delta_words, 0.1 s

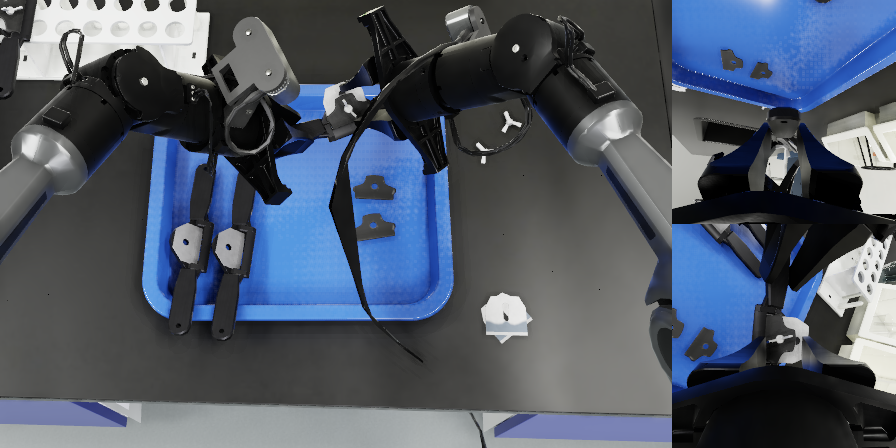R 27 706 399, -62 75 23, -40 -56 72, 32. L -41 717 371, 65 72 25, -42 7 90, 23. Camera 846, 0 94 35, 100 0 0

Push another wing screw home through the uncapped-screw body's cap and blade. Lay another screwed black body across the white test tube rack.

R right 1 near 2 tipnear 1 open 6 L right 1 up 2 away 1 tipaway 0 close 23
